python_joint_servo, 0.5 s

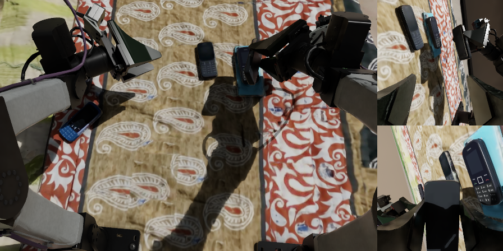R joints -1 104 58 10 -34 57, 450 -117 108, 68 55 -48, -24 -45 -86, 47. L joints 9 101 50 25 60 -44, 402 134 133, 58 -79 -22, -18 -39 90, 75. Camera 57 -2 646, 35 6 -94, 8 -100 -4
right.servo_j([-0.018, 1.808, 1.020, 0.172, -0.599, 0.994])
right.gripper.move(0.047)
left.servo_j([0.162, 1.771, 0.868, 0.431, 1.052, -0.772])
left.gripper.move(0.075)

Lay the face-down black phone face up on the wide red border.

right.servo_j([-0.038, 1.675, 1.100, -0.288, -0.220, 0.735])
right.gripper.move(0.001)
left.servo_j([0.310, 1.661, 1.015, -0.407, 1.055, 0.091])
left.gripper.move(0.076)
